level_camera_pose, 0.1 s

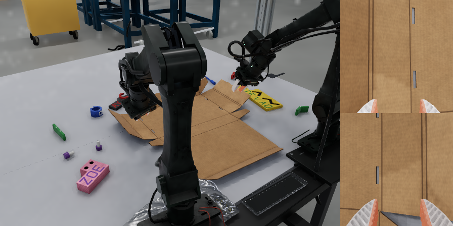R 262 536 1081, -43 87 26, 83 26 50, 34. L -97 528 877, -5 85 53, 83 -26 49, 33. Camera 625, 0 51 86, 100 0 0
R565634520457587526583526550034 L476632469495585553583474549033

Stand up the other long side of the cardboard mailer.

R571632515448583520579538548033 L479632460506583556580462547033
